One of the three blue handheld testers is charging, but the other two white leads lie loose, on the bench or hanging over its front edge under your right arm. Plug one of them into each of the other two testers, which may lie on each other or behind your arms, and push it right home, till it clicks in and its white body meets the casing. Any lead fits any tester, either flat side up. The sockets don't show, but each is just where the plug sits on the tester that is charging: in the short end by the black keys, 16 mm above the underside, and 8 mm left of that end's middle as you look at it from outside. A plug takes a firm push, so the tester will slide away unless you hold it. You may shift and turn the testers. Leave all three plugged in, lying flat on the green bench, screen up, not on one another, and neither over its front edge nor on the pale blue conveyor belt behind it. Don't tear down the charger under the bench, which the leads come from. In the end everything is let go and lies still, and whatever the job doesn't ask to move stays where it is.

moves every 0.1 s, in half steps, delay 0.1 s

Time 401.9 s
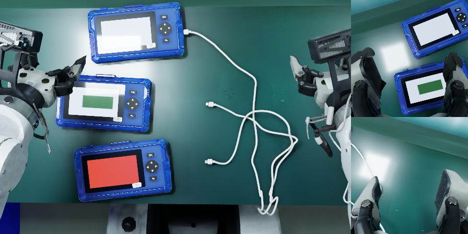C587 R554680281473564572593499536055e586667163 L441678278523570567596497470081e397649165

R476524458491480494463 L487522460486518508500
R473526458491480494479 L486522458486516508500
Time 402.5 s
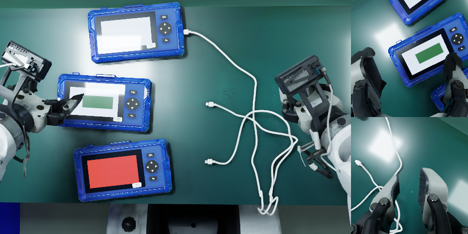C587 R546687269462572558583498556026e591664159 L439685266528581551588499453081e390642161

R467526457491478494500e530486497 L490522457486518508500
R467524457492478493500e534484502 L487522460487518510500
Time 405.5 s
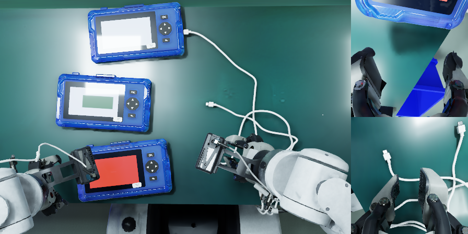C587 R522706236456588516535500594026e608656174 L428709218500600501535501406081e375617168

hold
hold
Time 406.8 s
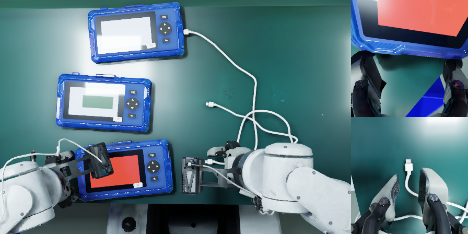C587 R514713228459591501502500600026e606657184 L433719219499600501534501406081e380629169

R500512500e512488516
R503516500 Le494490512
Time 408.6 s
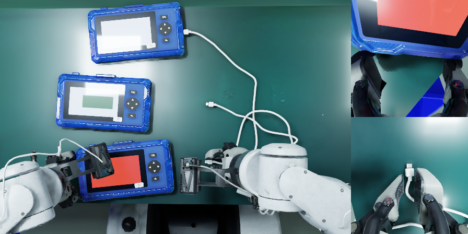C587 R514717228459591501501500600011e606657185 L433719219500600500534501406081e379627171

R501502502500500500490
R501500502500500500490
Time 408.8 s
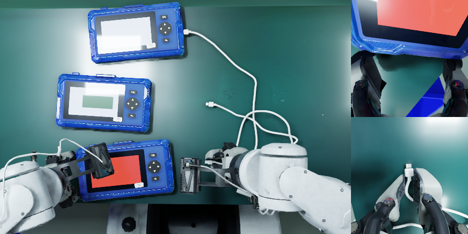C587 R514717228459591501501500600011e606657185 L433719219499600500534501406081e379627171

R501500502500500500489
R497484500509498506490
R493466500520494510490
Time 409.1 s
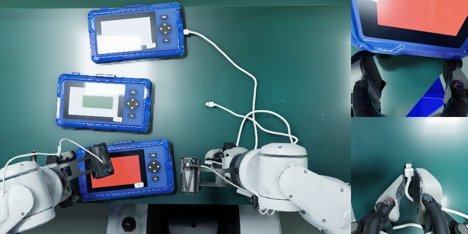C587 R513716229457590503501497600011e607656185 L433719219499600500534501406081e379627171

R474474489522492513490
R459488486522492516490
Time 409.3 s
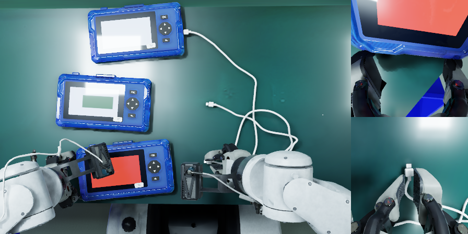C587 R511713229453588511498487599011e609655183 L433719219499600500534501406081e379627171

R471498482510494510490
R478502484508496507490
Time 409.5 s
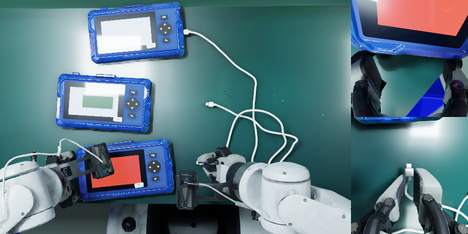C587 R508713227449585513496483598011e609655181 L433719219499600500534501406081e379627171

R473502491513496508490
R469504483510494507490
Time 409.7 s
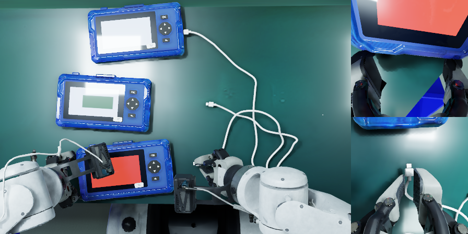C587 R506713227447583518496477597011e609655180 L433719219499600500534501406081e379627171

R475502487509496508490
R487500492504498505490
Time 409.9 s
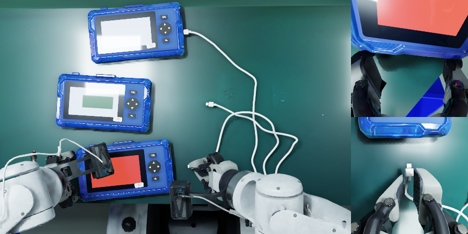C587 R503713226444581520495473596011e609656179 L433719219499600500534501406081e379627171

R492506493
R489508496
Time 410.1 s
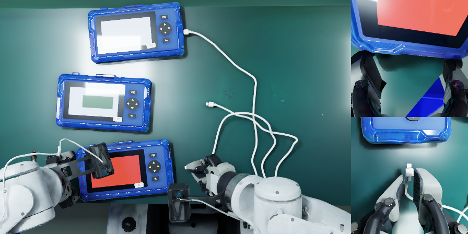C587 R502713225444581519494473596011e608656179 L433719219499600500534501406081e379627171

R488508497
R488506497
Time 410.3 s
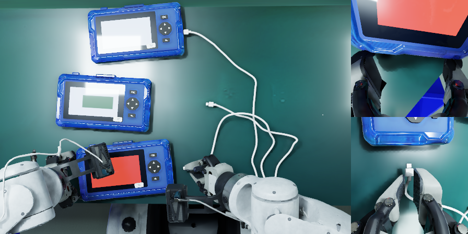C587 R501714225444581519494473596011e607657179 L433719219499600500534501406081e379627171

R486506498
R489504498
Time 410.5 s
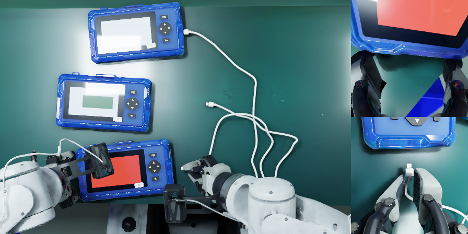C587 R499715225444581519494473596011e606658179 L433719219499600500534501406081e379627171

R496502501
hold
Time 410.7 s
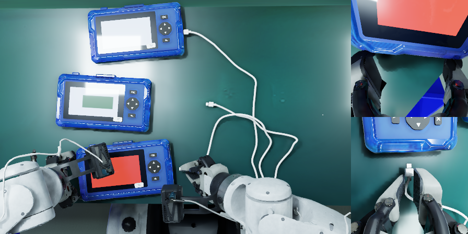C587 R499715225444581519494473596011e606658179 L433719219499600500534501406081e379627171

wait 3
R493502500501498502490
R486504501
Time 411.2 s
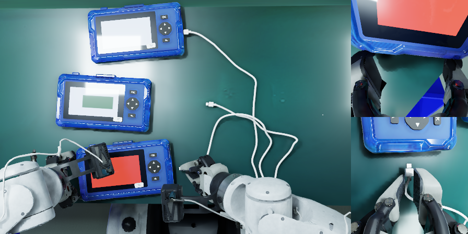C587 R499715225444580519494473596011e605658179 L433719219499600500534501406081e379627171

R484502499
R489500498
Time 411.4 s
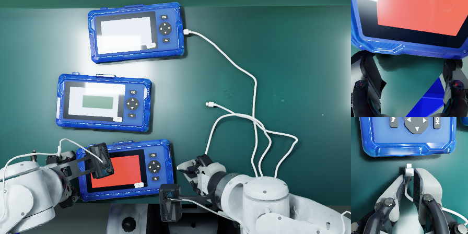C587 R497715225443580519494473596011e604659179 L433719219499600500534500406081e379627171

R492500499
R490500497
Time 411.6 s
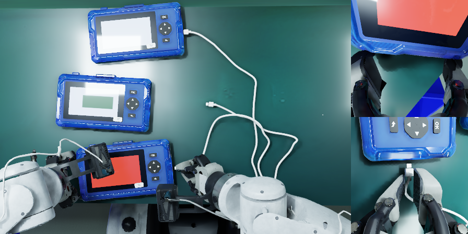C587 R496715225444580519494473596011e604659179 L433719219499600500534500406081e379627171

R490498497
R490496497
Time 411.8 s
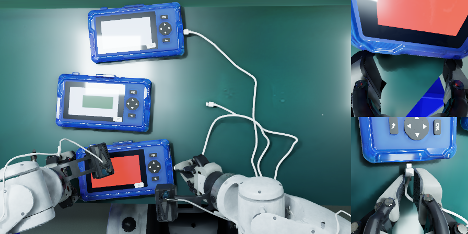C587 R496716225444580519494473596011e603660180 L433719219499600500534500406081e379627171

R489496498
R488496497
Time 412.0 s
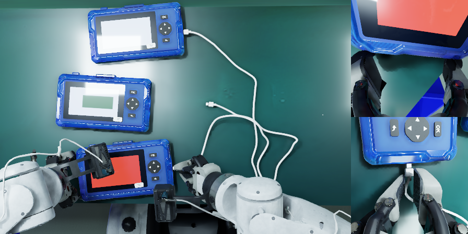C587 R495716225444581519494473596011e602660180 L433719219499600500534501406081e379627171

R488496497
R486494495
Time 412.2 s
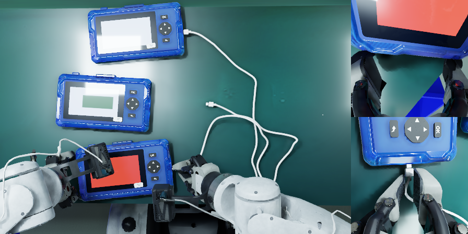C587 R495716225444581519494473596011e602660180 L433719219499600500534501406081e379627171

R488494497
R494496499
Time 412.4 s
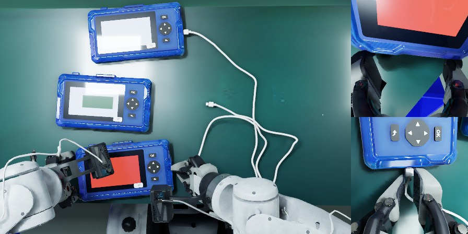C587 R494716225444581519494473596011e601661180 L433719219499600500534501406081e379627171

R494496499
R494496499
R494496499
R494494499
R496494498
R496496498
R497496500
R497496500
R497496500
R497496500
R497498500
R497498500
R497498500
R497498500
R497498500
R497498500
R500500500
R503500500
R507502500
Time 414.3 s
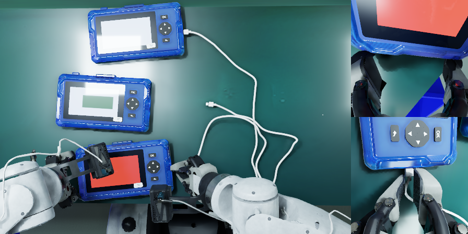C587 R494715225444580519494473596011e601661180 L433719219499600500534501406081e379627171

R510504500
R507504500
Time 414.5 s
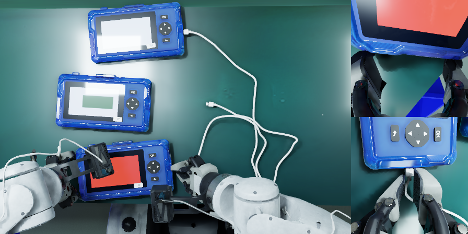C587 R494715225443580519493473596011e602660180 L433719219500600500534500406081e379627171

R506504501
R506504501
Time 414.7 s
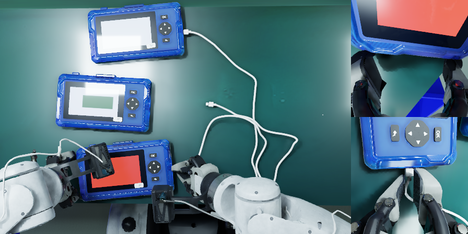C587 R495716225443580519494473596011e602660180 L433719219500600500534500406081e379626171

R506504501
R506504501
R504504502
R504504502
R504502502
R503502500
R503502500
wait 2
R501502502502500499516 L492472499500502500500
R501502502500500500516 L487442500
R502502499500500500512 L482428506502504503500
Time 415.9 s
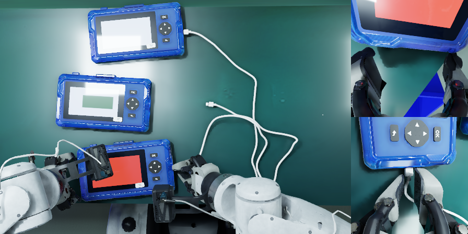C587 R495716225443580519494472596023e602660180 L432714219500600499533499406081e377622171

R500500500 L489456506
R499500498 L485484534503504500500
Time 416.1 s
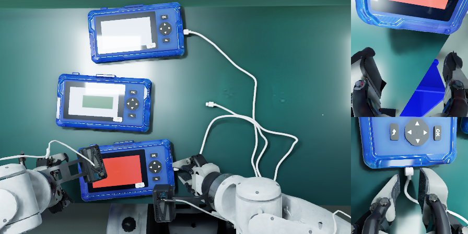C587 R495716225444580519494472596025e602660180 L431708220499600500531500405081e375619172

L482494559500506500500e504508525
L477494578503506500500
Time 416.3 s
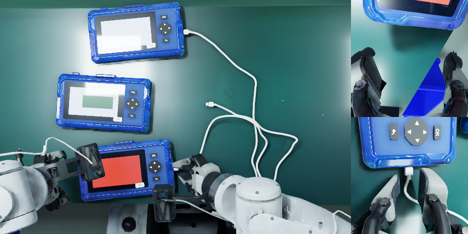C587 R495716225444580519494472596025e602660180 L430708224500600499530500404081e375619174

R504484499 L477496578503506500500
R510468500 L476500574501506502500
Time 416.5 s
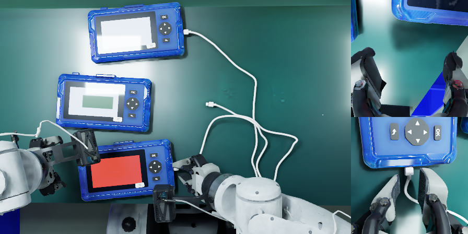C587 R495714225443580519494473596025e603659180 L427708233500600500526500403081e377622178

R515462503 L477502575501506502500
R510476503 L486502548e505504529
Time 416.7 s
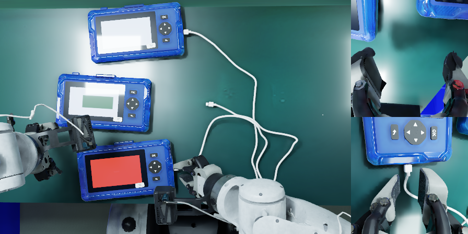C587 R496711225443580519494473596025e604659180 L425708239499600500524500403081e378624180

R514470505496502498500 L485502547502502499500e501496532
R522454506492504496500 L478502560500506500500
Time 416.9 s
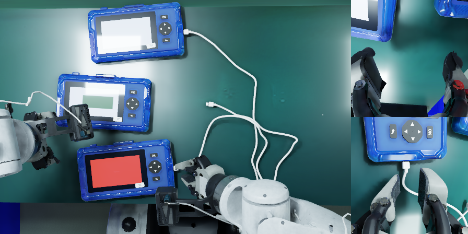C587 R498709224444581517494475597025e605658180 L424708243500600500523500403081e379625183

R525442513493506498500 L476502574501506502500
R514464509496504498500 L488500547
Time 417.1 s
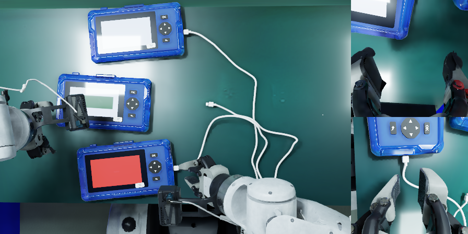C587 R500703225445582516496478598025e605658181 L422708250500600500520500402081e380626186

R522488529495506496500 L487502545500502500500e504490535
R531498544489510496500 L482504559500506500500e506488548
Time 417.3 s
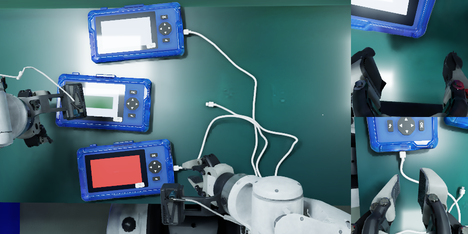C587 R501702226446583514497481598025e606657182 L422709253500600500519500402081e381627190

R542500561491512494500 L471500575501506502500
R527500539495506496500 L485500547
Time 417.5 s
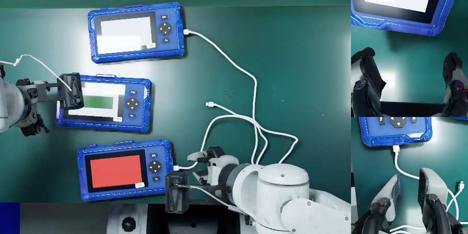C587 R506702232448584513501485599025e606657184 L418709262500600500517500401081e382627195

R530506543494506495500 L496500518
R535512549489508496500 Le492476513
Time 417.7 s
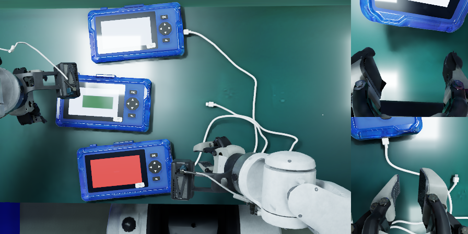C587 R508702234449585511502488599025e606656186 L418709263500600500517500401081e382626196

R538510559489510496500 Le491470514
R523506537493506498500 L491498502
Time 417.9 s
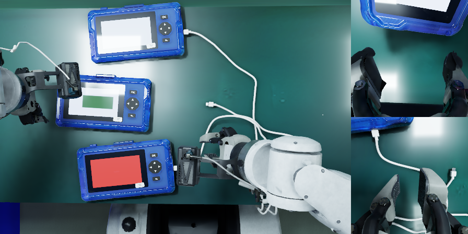C587 R511704240451586509505493600025e606656188 L418709263500600500517500401081e382624197

R518504534496504498500
R516504528494504499500
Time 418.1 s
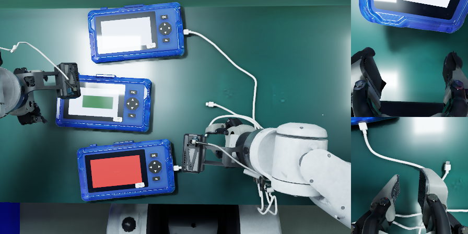C587 R513704242451587508506495600025e606655190 L418709263500600500516500401081e382624197

R519504531496506498500
R515504523e509486521 Le493476510
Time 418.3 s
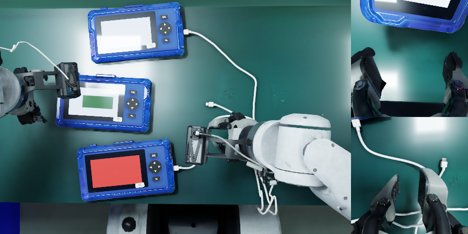C587 R515705245452587507509497600025e607655191 L418709263500600500516500401081e381623197

R513502520497502500500e510484523 Le493474510
R513504518498502497500 L496498501
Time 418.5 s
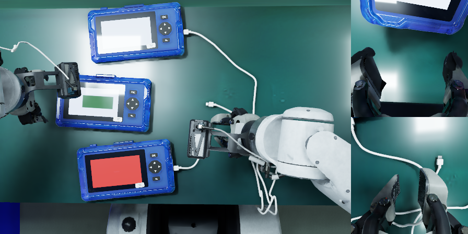C587 R516705247452587507509498600025e607654193 L418709263500600500516500401081e381622198

R511504514498502497500
R508502511
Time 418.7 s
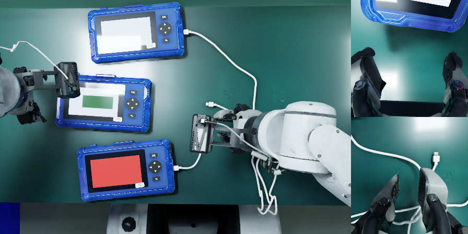C587 R517706249453588506510498599025e607653194 L418709263500600500517500401081e381621198

R507502512497502500500
R507502512
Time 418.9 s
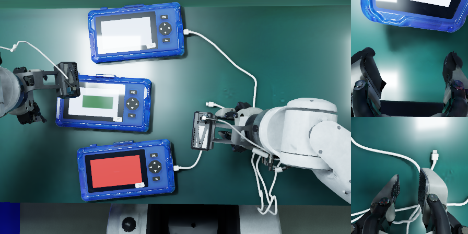C587 R518706249453588505511499599025e607653195 L418709263500600500517500401081e381621198

R504500509e507490512 Le498484507
R501498504e506490511 Le498486507
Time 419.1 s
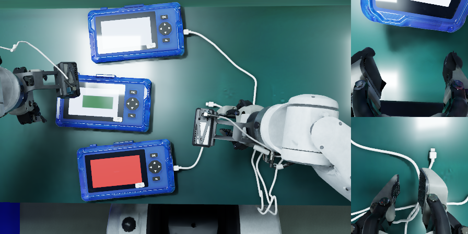C587 R518706250453588505511500599025e608652195 L418709263500600500517500401081e381620199

R504500502
hold
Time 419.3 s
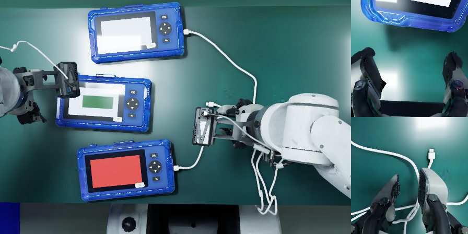C587 R518706250453588506511499599025e608652196 L418709263500600500517500401081e380619199

hold
hold
hold
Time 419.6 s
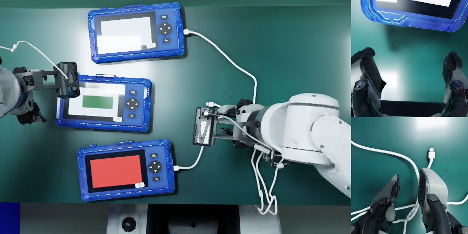C587 R518706250453588506511500599025e608652196 L418709263500600500517500401081e380619199

hold
hold
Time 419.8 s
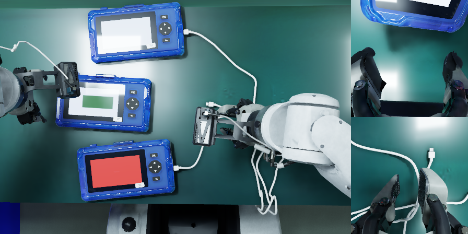C587 R518706250453588506511500599025e608652196 L418709263500600500517500401081e380619199

R489502528508500494500 L502522499
R480504553516498488500 L503544498
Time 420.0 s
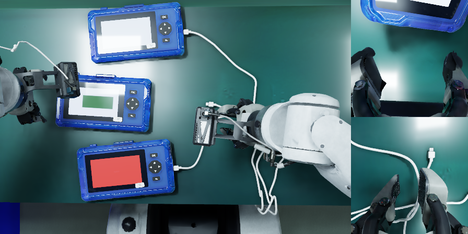C587 R518707253455589508511497599025e606652198 L418710264500600501517501401081e381620200

R478502550514498489500 L501546492
R486514531510498493500 L514536492
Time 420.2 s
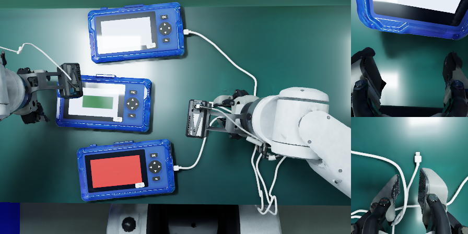C587 R516707258458590512510491599025e603654200 L418715263500600501516501401081e382621200

R490524520506500495500 L524530495
R493518508 L521522494
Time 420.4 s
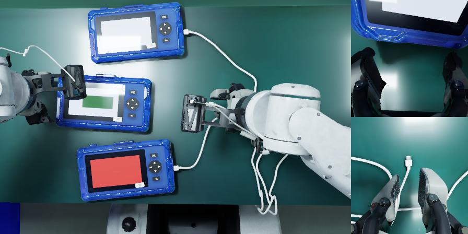C587 R515709260460591515510488599025e601654201 L421718263500600501517501401081e383623201

R496518501e502496506 L505510496
R498522501e504496505 L505504496
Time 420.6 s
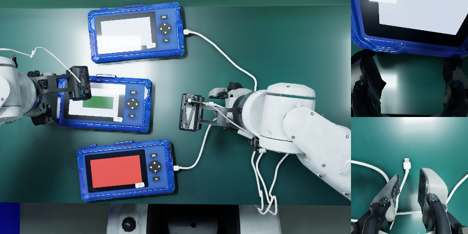C587 R514711260460590515510488599025e601654202 L421719263499600501517501401081e383624201

R503522500 L505504496e499490508
R501512502 L505504496e499488508
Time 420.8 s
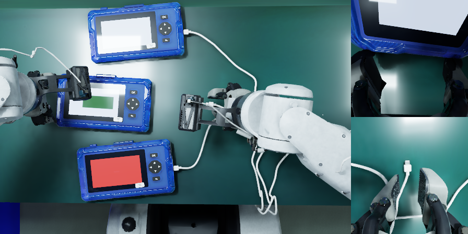C587 R515713261460591515510488599025e601654202 L421719263499600501517501401081e383623201

R499510498 L503502498
R498512497
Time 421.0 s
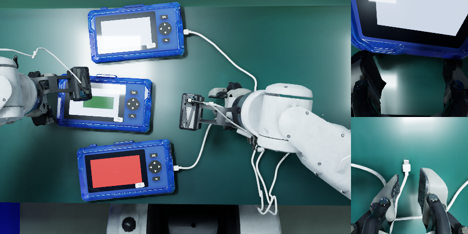C587 R515714261460591515510488599025e601654202 L421719262499600501517501401081e383623202

R498516497
R498516497
